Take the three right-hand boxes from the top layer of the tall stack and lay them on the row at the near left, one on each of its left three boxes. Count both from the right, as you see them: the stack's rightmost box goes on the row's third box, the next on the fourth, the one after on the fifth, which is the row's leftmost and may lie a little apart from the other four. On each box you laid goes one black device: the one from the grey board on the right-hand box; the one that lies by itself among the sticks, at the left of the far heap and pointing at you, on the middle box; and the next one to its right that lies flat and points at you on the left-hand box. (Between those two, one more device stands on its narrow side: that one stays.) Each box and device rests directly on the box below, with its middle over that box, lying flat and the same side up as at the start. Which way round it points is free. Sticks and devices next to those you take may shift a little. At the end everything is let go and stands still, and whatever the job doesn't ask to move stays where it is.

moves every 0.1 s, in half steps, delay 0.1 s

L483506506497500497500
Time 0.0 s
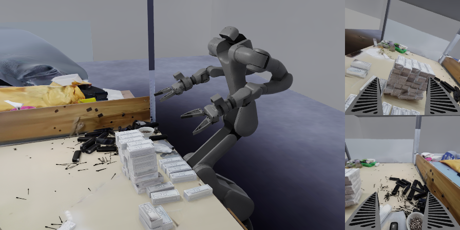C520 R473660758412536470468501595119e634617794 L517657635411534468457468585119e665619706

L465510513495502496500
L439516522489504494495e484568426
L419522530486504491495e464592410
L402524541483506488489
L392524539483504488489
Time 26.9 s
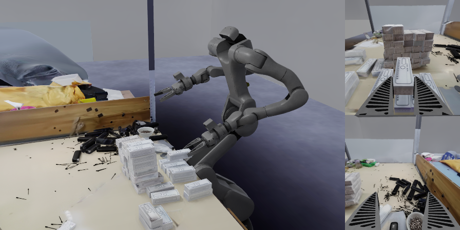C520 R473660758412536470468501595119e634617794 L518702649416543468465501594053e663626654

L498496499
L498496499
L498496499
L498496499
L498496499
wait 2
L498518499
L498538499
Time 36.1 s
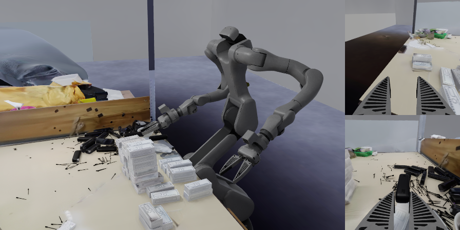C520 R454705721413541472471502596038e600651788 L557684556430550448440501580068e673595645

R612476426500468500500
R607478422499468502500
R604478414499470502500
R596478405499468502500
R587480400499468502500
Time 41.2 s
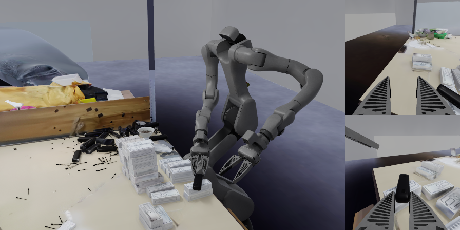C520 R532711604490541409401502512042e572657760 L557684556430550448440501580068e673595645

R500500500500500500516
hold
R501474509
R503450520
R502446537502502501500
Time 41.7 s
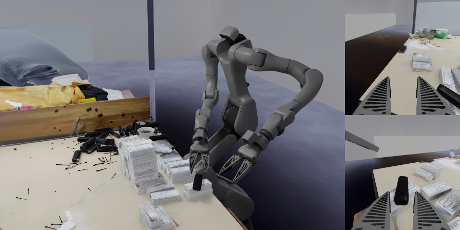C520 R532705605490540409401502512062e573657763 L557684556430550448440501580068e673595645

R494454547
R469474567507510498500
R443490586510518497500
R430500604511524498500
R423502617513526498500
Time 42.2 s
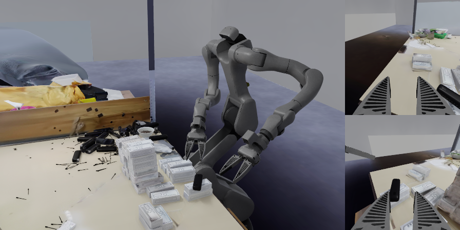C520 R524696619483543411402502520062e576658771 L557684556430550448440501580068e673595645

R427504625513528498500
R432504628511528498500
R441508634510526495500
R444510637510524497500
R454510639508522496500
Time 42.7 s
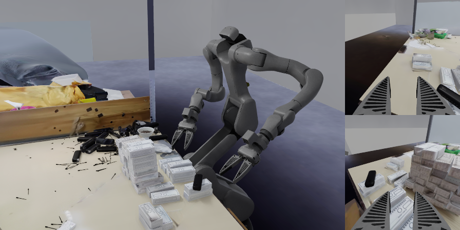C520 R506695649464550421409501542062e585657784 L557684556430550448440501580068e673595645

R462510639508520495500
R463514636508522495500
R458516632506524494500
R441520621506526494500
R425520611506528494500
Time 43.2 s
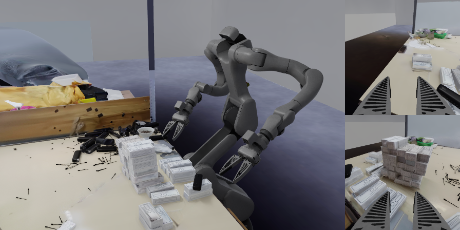C520 R491696682450555433420500559062e594653794 L557684556430550448440501580068e673595645

R406524594505536493500
R395528579502542494500
R381530559501542496500
R370528546501542496500
R364528540501542496500
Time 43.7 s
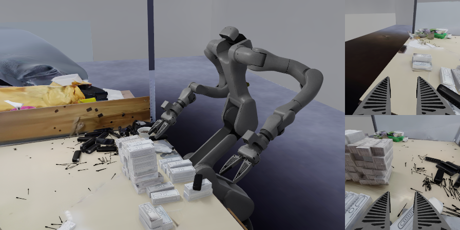C520 R465702701434559453443501582062e593654782 L557684556430550448440501580068e673595645

R361526537501540498500
R362526535501540498500
R361522532500540500500
R364518527500538500500
R369518527503536499500
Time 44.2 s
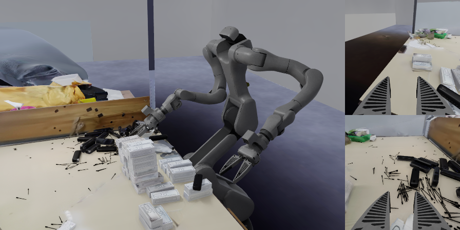C520 R432711711424561479474501597062e576655758 L557684556430550448440501580068e673595645

R395510519501528498500e405488457
R419504511500522500500e421494484
R454502515501512503500
R481498510
R497502508
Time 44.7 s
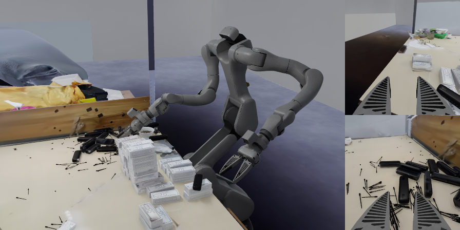C520 R413713714421561494493501600062e559652748 L557684556430550448440501580068e673595645

R498502506
R498502506
R500504506
R501504504
hold
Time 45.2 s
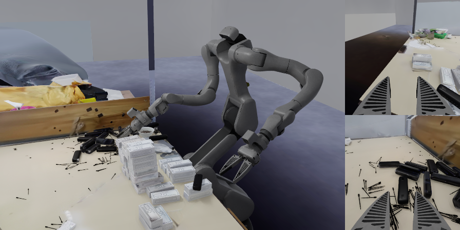C520 R412713715421561494493501600062e559652749 L557684556430550448440501580068e673595645

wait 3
R492516499
R484530498
R473542499
R465548496e454506522
R469542497e455506524
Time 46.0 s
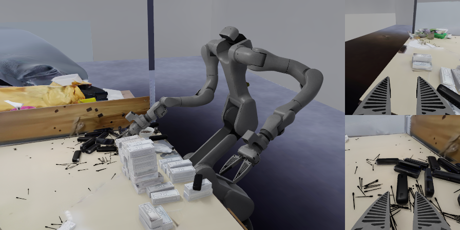C520 R409721715422562494494502600062e555652749 L557684556430550448440501580068e673595645

R471526502
R480518497
R484516492
R488510493
R492502497e484504515
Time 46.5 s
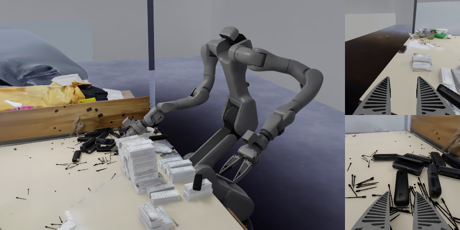C520 R404729715422562494493501600062e548653752 L557684556430550448440501580068e673595645

R494498498500500500495e487506519
R493496502502498501495
R494494498502498501489
R498496493502498501489
R501496492500498500489
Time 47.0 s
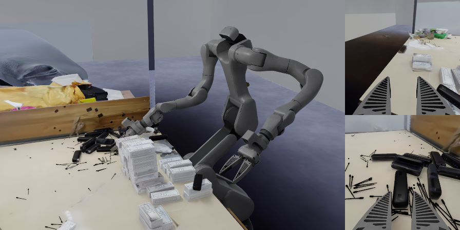C520 R403729716422562494494501600049e547654754 L557684556430550448440501580068e673595645

R501498496500500500489
R501500498500500500489
R501500498500500500489
R500500500500500500495
R500500500500500500495
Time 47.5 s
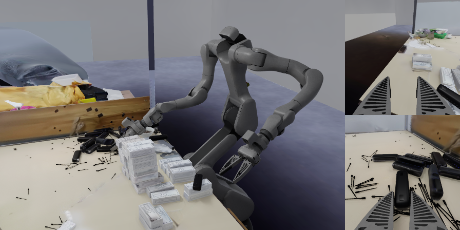C520 R404729715422562494493501600040e547654754 L557684556430550448440501580068e673595645

R500500500500500500495
R506474500500500500505
R510450502
R529436498
R546432496501496498500
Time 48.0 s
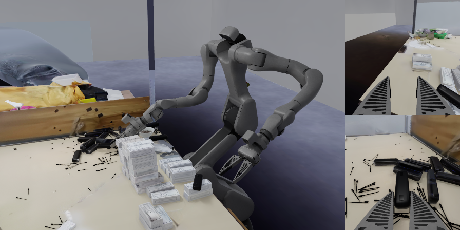C520 R404721715421561494493501600040e549654755 L557684556430550448440501580068e673595645

R575448487501484498500e555522541
R597468484501476498500
R621486489501470498500
R637486482501466498500
R645490482501466498500
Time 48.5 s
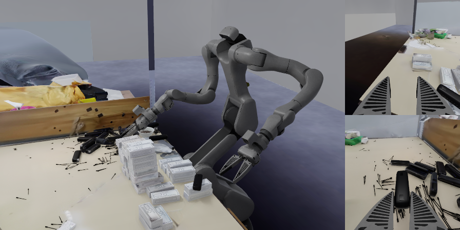C520 R425708709423561480475501597040e563658766 L557684556430550448440501580068e673595645

R643488482501466498500
R644488480503466497500
R644486478503464497500
R643486475501464498500
R642488473501464498500
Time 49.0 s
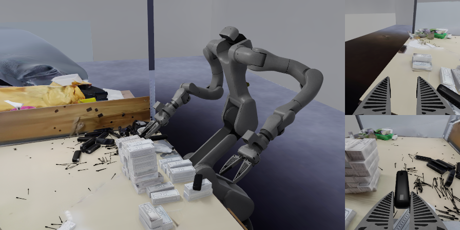C520 R459702702433561458447501585040e579658788 L557684556430550448440501580068e673595645

R640490460501464498500
R636490449501462498500
R623492436500468500500
R613494428502476501500
R596496418501482503500
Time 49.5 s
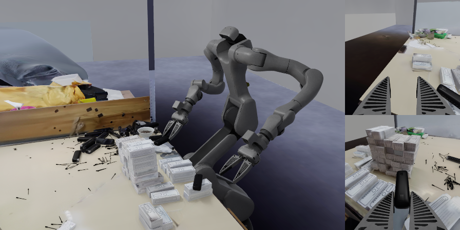C520 R494700688450562440424502565040e585654803 L557684556430550448440501580068e673595645

R582496409499482502500
R570502400499484502500
R564504395501486503500
R559504396501486503500
R557502397499486502500
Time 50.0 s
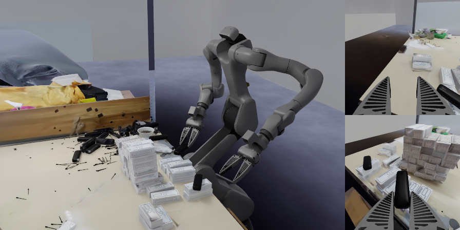C520 R518701663461563433414502552040e585656795 L557684556430550448440501580068e673595645

R540502419499490504500
R527500437499492504500
R508496467
R493492489e505498485
R490494498e509498493
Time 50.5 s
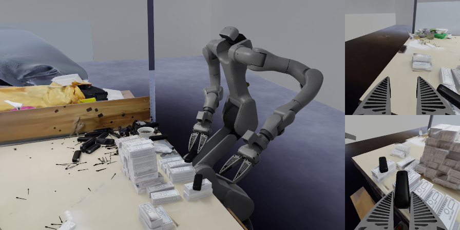C520 R527702647465562429410501544040e583658784 L557684556430550448440501580068e673595645

hold
R494502504
R494502504
R495500502
hold
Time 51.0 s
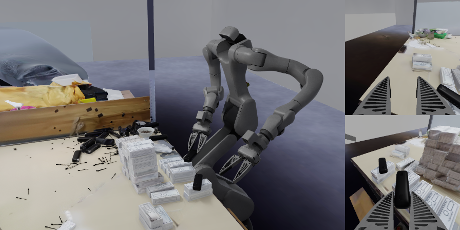C520 R527702647465562429411501545040e583658784 L557684556430550448440501580068e673595645

hold
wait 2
R491510484
R483518466
R469522446
R462522435
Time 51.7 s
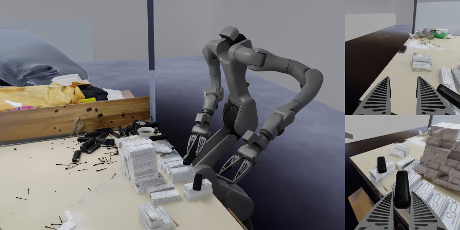C520 R526705644466563430411501545040e583658781 L557684556430550448440501580068e673595645

R471520451
R484516469
R493518485
R495518490
R498508495
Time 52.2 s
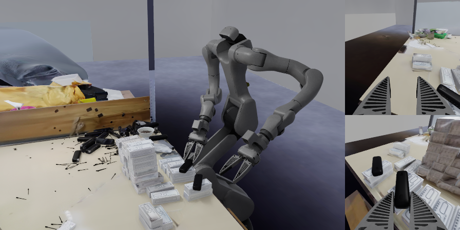C520 R521711636465562430411501545040e579658774 L557684556430550448440501580068e673595645

R497502497
R497498497
hold
hold
hold
hold
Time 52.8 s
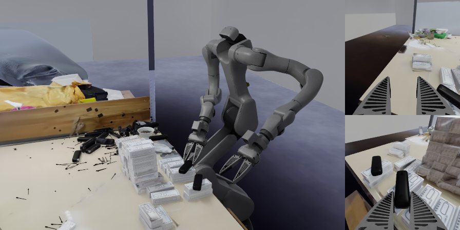C520 R521712635465562430411501545040e578659774 L557684556430550448440501580068e673595645

hold
hold
hold
R502500501500500500523
R502500501500500500523
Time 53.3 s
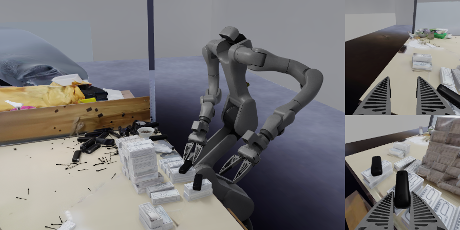C520 R521712635465562430411501545048e578659774 L557684556430550448440501580068e673595645

R500500500500500500515
R501498498
R504476506
R507456511
R508444524
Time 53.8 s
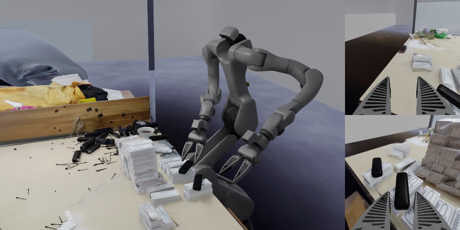C520 R521709636465561429411501545062e578659774 L557684556430550448440501580068e673595645

R511444534
R499464555501504498500
R489486571501508498500
R483502600502510501500
R480508620502512501500
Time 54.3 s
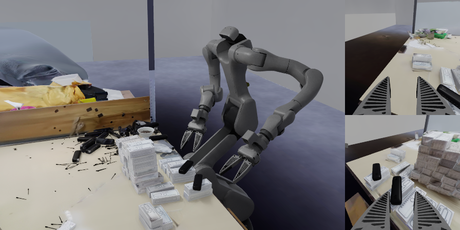C520 R519698647462561430412501548062e582658782 L557684556430550448440501580068e673595645

R476510630500512500500
R481508629498512499500
R483508628498512499500
R487510629500510500500
R488514627500510500500
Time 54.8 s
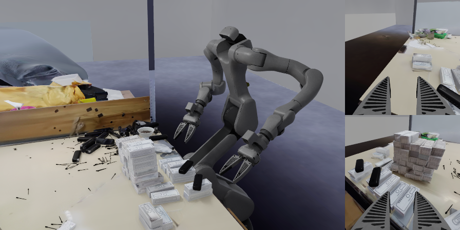C520 R509698678453558434419500558062e590651807 L557684556430550448440501580068e673595645

R490516626499510497500
R490520626499514496500e562420576
R493522625501518496500e569418557
R493526625502528494500
R491528624503538492500
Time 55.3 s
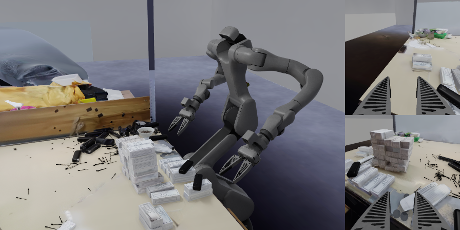C520 R500699710443557441428500570062e601635825 L557684556430550448440501580068e673595645

R485534629503542492500
R481534629503542492500
R483534624504542495500
R483532617504540495500
R485526593502530494500
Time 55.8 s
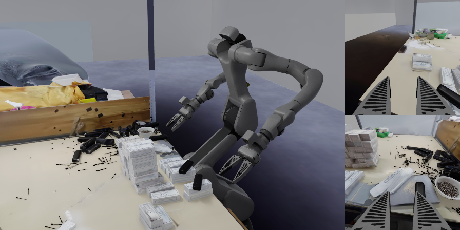C520 R493705740428560465457501590062e616624823 L557684556430550448440501580068e673595645

R490520569501522496500
R497512537501512498500e519494477
R502508518e514496486
R504504508
R504504506
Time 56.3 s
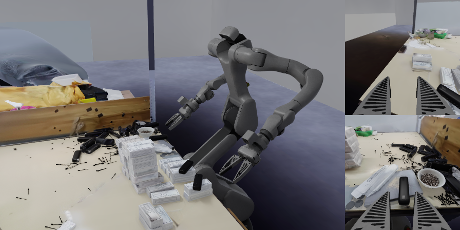C520 R491708751425562475469502595062e621623818 L557684556430550448440501580068e673595645

R504504506
R504504506
R503502503
hold
hold
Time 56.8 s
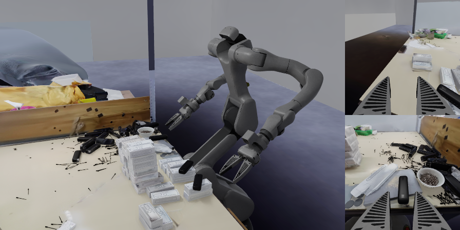C520 R491709752426562475469501595062e621623818 L557684556430550448440501580068e673595645

hold
R492516499
R482532496
R469542491
R465548485
R469540485
R474530484
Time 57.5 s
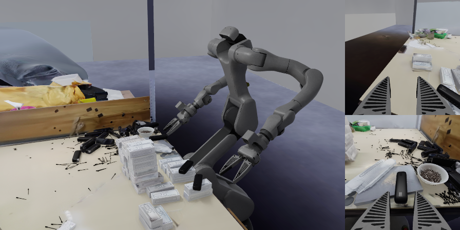C520 R487719752426563476469500595062e617629816 L557684556430550448440501580068e673595645

R480522484
R482520485
R488512487
R493504489
R497498490497500501495
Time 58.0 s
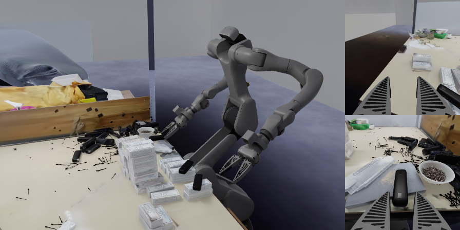C520 R483724751426562476469500595062e614634813 L557684556430550448440501580068e673595645

R497498490497500501495
R497498490500500500489
R497498490500500500489
R498498495500500500489
R499498497500500500489
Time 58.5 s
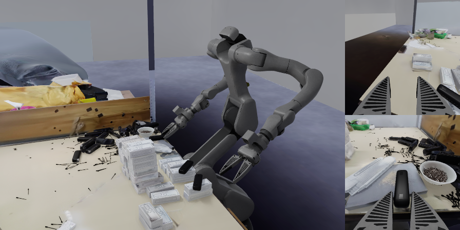C520 R483724750426562476469500595045e614634813 L557684556430550448440501580068e673595645

R499498497500500500489
R500500500500500500489
R500500500500500500495
R500500500500500500495
R498478499500494500495
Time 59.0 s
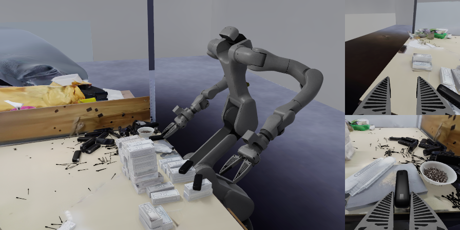C520 R483724750426562476469500595041e613634814 L557684556430550448440501580068e673595645

R496456499500490500505
R503438492500486500500
R511432483501482498500
R521444459499480497500
R529460438499480497500
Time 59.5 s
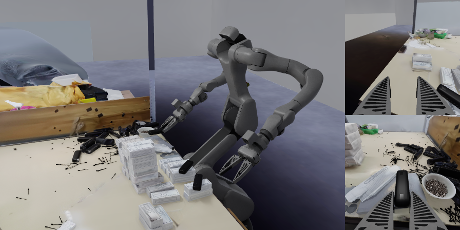C520 R482711747428561468459500591041e612632819 L557684556430550448440501580068e673595645

R541472411499478497500
R545472389500476500500
R538470384501474503500
R535468385501474503500
R534472384501474503500e462548471
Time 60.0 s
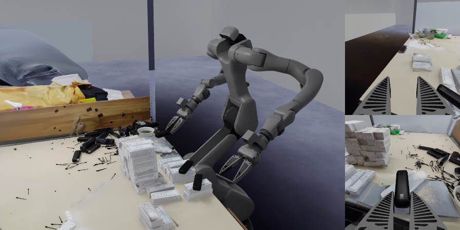C520 R495704721438563453441501581041e606635820 L557684556430550448440501580068e673595645

R532474382499474502500e459552462
R531480379499476502500
R531484379499476504500
R528492382499476504500
R528498382501474503500
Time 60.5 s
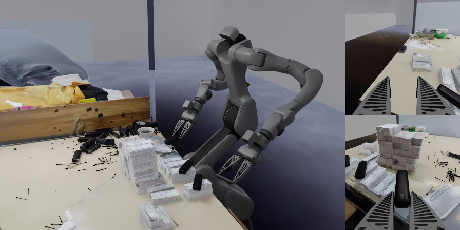C520 R507700691450563440424501565041e595648811 L557684556430550448440501580068e673595645

R527502384501476503500
R523502389499478504500
R516504414499484502500
R510504438499488502500
R504502465500494500500
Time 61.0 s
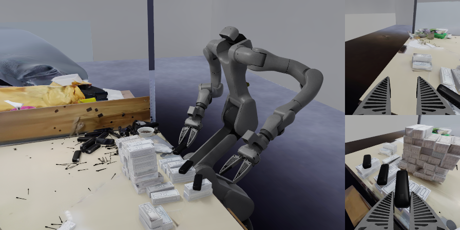C520 R515702666461562432413500550041e583656797 L557684556430550448440501580068e673595645

R498500487
hold
hold
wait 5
R491508484
R481518465
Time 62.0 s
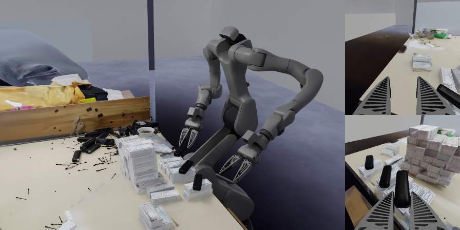C520 R515702662462563432412500548041e581658793 L557684556430550448440501580068e673595645

R473522445
R466522435
R473518452
R483516470
R495518485
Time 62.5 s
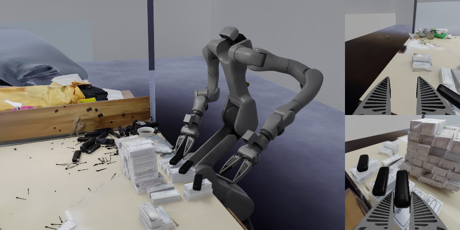C520 R510709652463563432412500548041e576659784 L557684556430550448440501580068e673595645

R496518492
R497510497
hold
hold
hold
